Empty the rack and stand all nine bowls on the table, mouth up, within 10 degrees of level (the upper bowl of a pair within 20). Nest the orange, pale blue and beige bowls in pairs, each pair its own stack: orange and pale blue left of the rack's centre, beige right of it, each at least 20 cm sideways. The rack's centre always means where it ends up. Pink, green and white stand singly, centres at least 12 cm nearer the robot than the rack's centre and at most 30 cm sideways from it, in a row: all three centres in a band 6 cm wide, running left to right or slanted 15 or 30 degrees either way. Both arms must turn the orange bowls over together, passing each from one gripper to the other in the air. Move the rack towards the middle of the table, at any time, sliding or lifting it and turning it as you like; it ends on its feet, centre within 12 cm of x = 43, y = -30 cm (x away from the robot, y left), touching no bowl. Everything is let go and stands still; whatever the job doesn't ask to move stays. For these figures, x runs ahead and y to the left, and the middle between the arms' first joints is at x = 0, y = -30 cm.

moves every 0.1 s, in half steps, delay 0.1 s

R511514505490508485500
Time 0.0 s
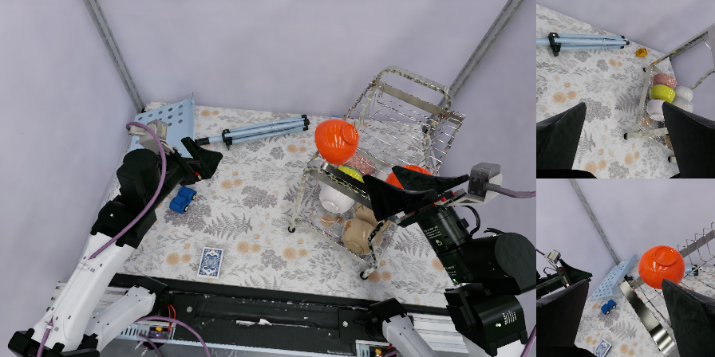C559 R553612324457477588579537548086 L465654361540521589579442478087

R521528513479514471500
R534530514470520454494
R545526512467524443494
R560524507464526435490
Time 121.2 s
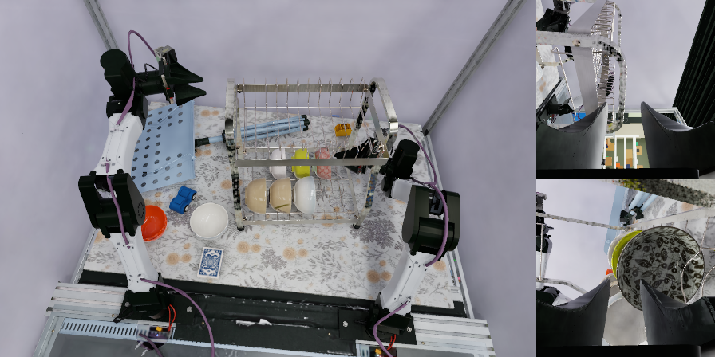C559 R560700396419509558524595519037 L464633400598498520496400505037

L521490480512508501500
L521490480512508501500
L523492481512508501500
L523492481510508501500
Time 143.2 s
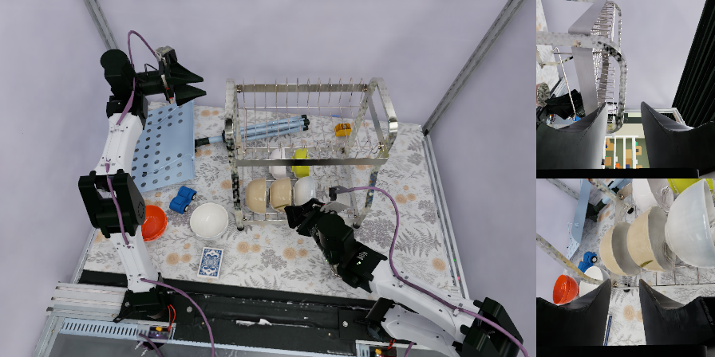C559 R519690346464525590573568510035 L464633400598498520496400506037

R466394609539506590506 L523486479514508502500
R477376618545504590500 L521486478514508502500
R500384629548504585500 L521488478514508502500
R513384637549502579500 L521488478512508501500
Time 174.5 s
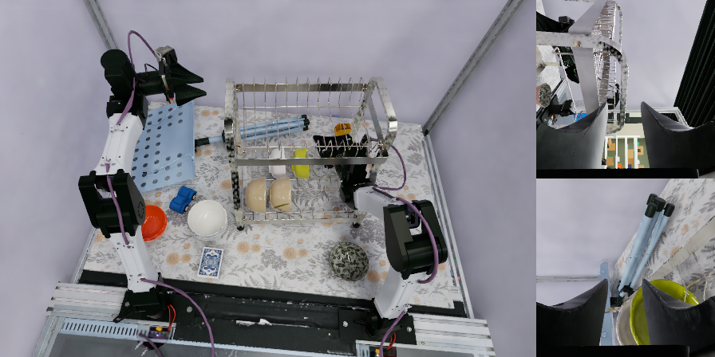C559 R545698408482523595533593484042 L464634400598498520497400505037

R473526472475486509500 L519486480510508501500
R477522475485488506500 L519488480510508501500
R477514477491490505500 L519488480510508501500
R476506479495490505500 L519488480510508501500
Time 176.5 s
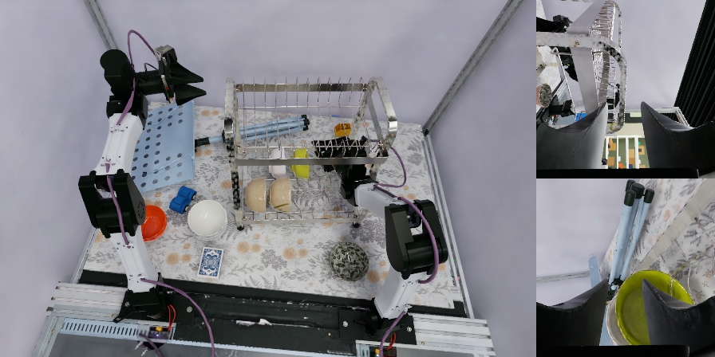C559 R545702407480534592533591474042 L464633400598497520497400504037

R461506487493492507500 L518490482508506501500
R448508495493494509500 L518492482508506501500
R439508500493494509500 L518492482508506501500
R437512506495494509500 L518492482508508501500
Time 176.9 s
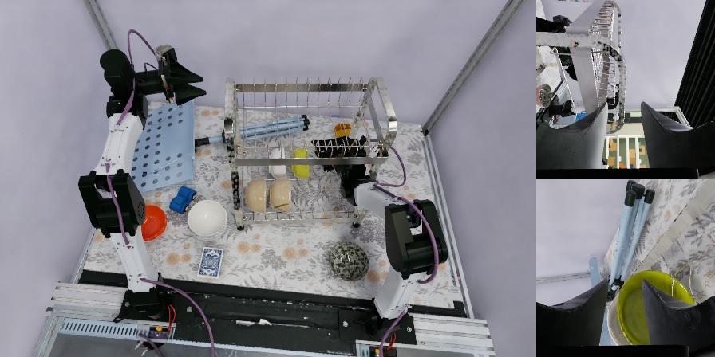C559 R544701408480533592532591474042 L464633400598497520497400503037

R441528503493492507500 L518492482508508501500
R447540501489494505500 L518492482508506501500
R468534500491492505500 L518494482506506503500
R482524498494490503500 L518494482506506503500
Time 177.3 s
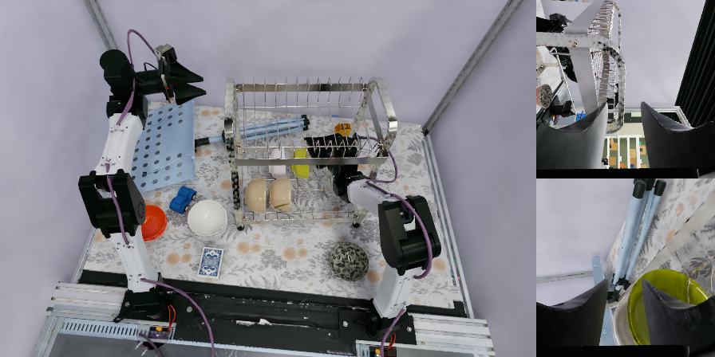C559 R538702410479533592532591475042 L464633400598497520497400503037

R487520492494490503500 L518492482506508501500
R479520489493490505500 L519488480510508501500
R481520490493490505500 L519486480510508501500
R481520490494490503500 L519490480510508501500
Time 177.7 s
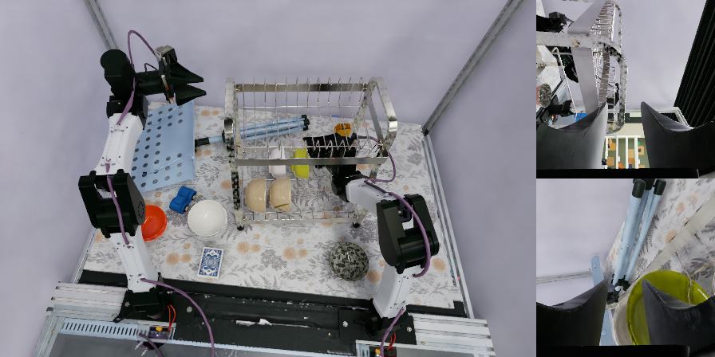C559 R538702410479533592532591474042 L464633400598497520497400504037

R481520490494490503500 L519490480508508501500
R481520490494490503500 L519490480508508501500
R481520490493490505500 L518490482508506501500
R481520490494490503500 L518492482508508501500
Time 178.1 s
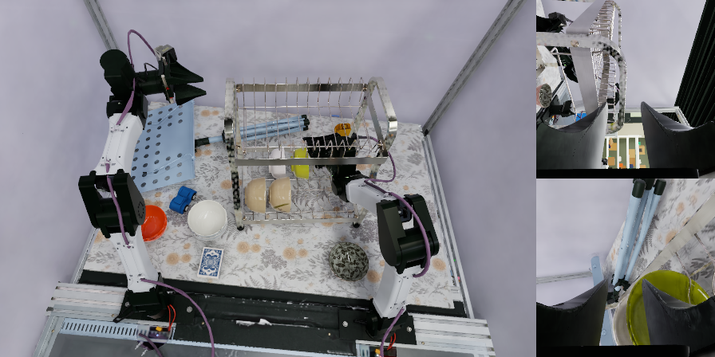C559 R538702410479533592532591474042 L464633400598497520497400503037

R483518490494492503500 L518492482508508501500
R485518490494492503500 L518492482508506501500
R485516490494492503500 L518492482506506501500
R485516490494492503500 L518494482506506503500
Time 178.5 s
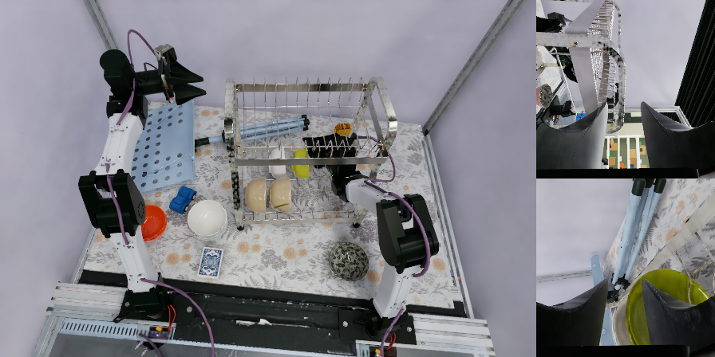C559 R537702410479533592532591474042 L464633400598497520497400503037

R485518490494492503500 L518494482506508503500
R485516492494492503500 L518492482506508501500
R485516492494492503500 L519488480510508501500
R485516492494494503500 L519486480510508501500
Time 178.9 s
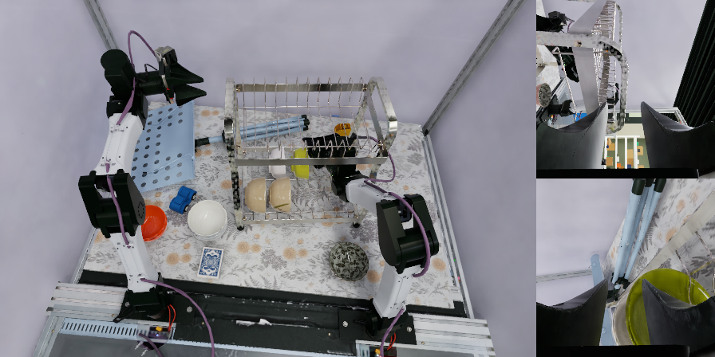C559 R537702410478533592532591474042 L464633400598498520497400505037

R487518492494494503500 L519490480510506501500
R487518490494494503500 L519490480508508501500
R487518490494494503500 L519490480508508501500
R479522489491490505500 L518490482508506501500
R471528486491488507500 L518490482508506501500
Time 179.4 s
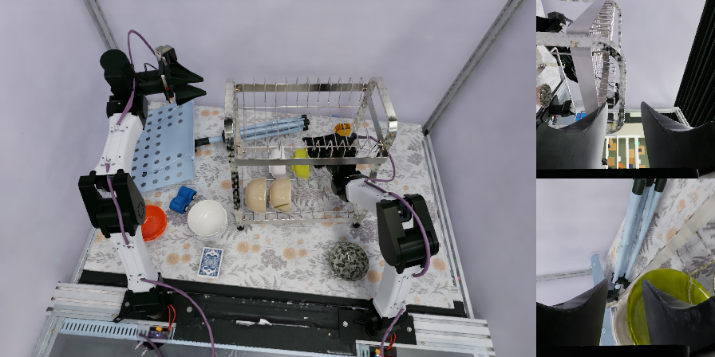C559 R537702410478533592532591474042 L464633400598497520497400504037

R479522489493490505500 L518492482508508501500
R489514493496496503500 L518492482508508501500
R491510493496496503500 L518492482508506501500
R491508493496496503500 L518492482508506501500
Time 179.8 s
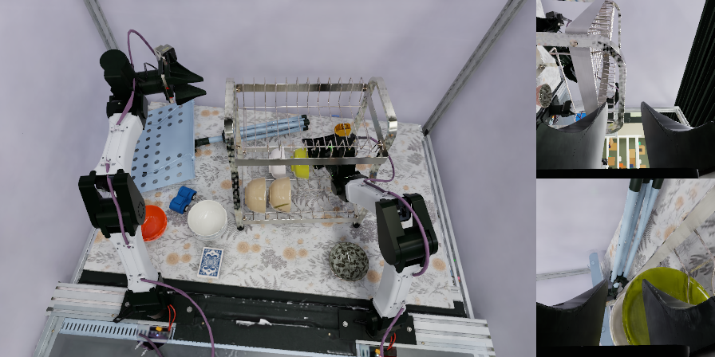C559 R537704410477534591532591474042 L464633400598497520497400503037

R489508493496496503500 L518494482506506503500
R489508493496496503500 L518494482506508503500
R489508493496496503500 L518492482506508501500
R489508491496496503500 L519488480510508501500
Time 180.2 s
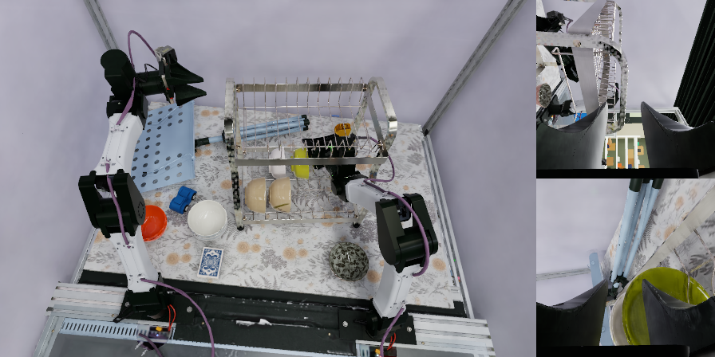C559 R537704410477534591532591474042 L464634400598498520497400505037

R489508493496496503500 L519486480512508501500
R489508493496496503500 L519490480510508501500
R489508493498496504500 L519490480508508501500
R489506493498496504500 L519490480508508501500
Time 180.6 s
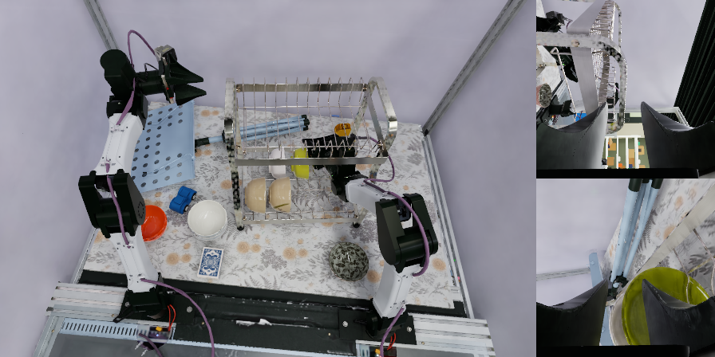C559 R537704410477534591532591474042 L464633400598497520497400504037

R489506493498496504500 L518492482508506501500
R489506493498496504500 L518492482508506501500
R489506493498496504500 L518492482508508501500
R489506493498496504500 L518492482508508501500
R491506493498496504500 L518492482508506501500
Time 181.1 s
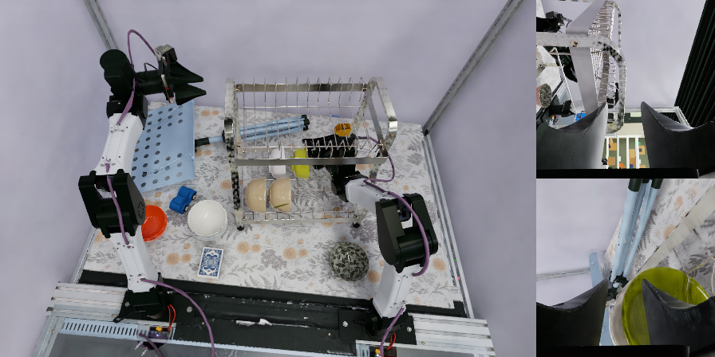C559 R537704410477534591532591474042 L464633400598497520496400503037

R493506493 L518494482506506503500
R493508493 L518494482506506503500
R493508493 L518494482506508501500
R495508495 L519488480510508501500
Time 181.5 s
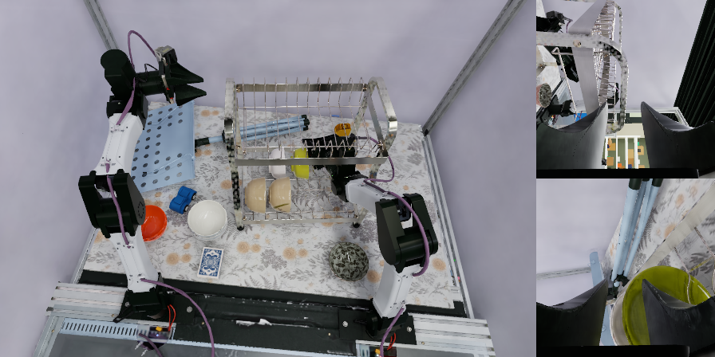C559 R536704410476534591531591474042 L464634400598498520497400505037

R495508495 L519486480512508501500
R495508495 L519490480510506501500
R495508493 L519490480508508501500
R495508493 L519490480508508501500
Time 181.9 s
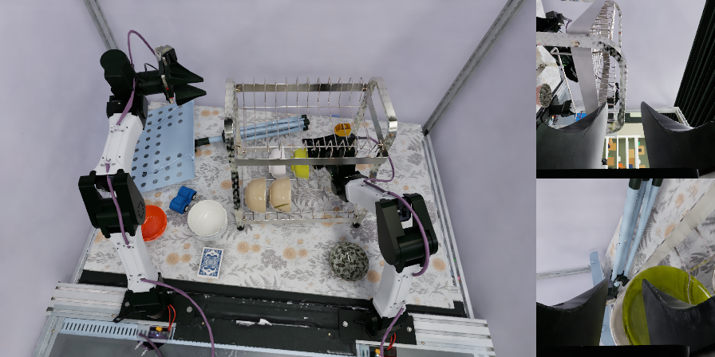C559 R536704410476534591531591474042 L464633400598497520497400504037

R497508496 L519490480508508501500
R497508496 L518492482508506501500
R497508496 L518492482508506501500
R497508496 L516494482506506501500
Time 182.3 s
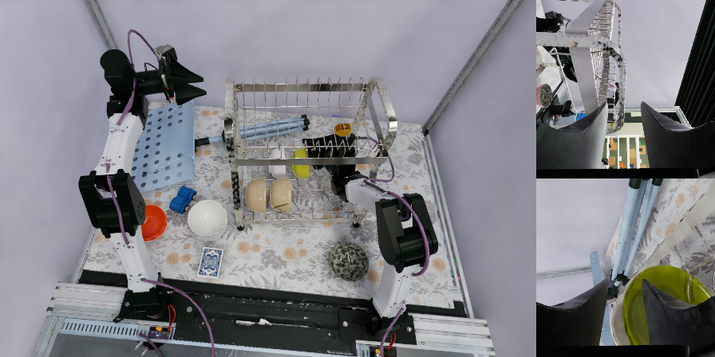C559 R536704410476534591531591474042 L464633400598497519497400503037

R499508496 L512494483506506501500
R499508496 L510494485506506501500
R499508496 L510494485504504502500
R499508496 L510496485504504502500
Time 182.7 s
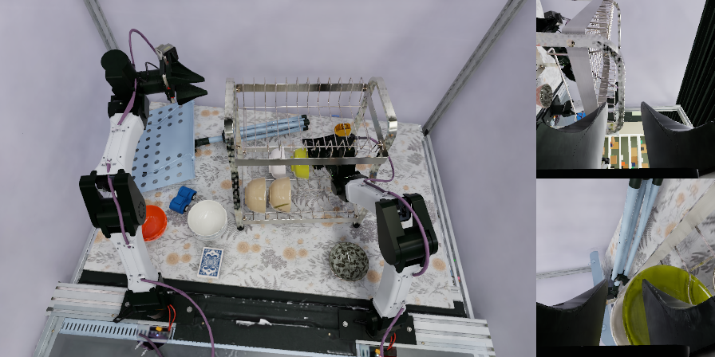C559 R536704410476534591531591474042 L465632400598497519497400502037

R499508496 L510496485504506502500
R499508496 L510490485506506501500
R500506496 L510488483508506501500
R500508496 L510488483508506501500
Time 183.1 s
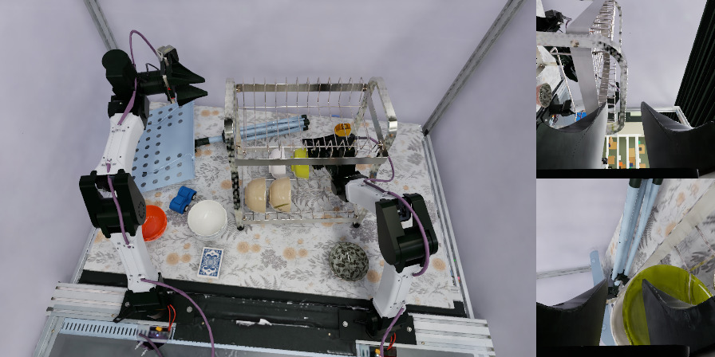C559 R536704410475534591531591474042 L465633400598497519497400503037

R500508496 L510492485506506501500
R500506498 L510492485506506501500
R502506498 L510494485506504503500
R502506498 L510496485504504502500
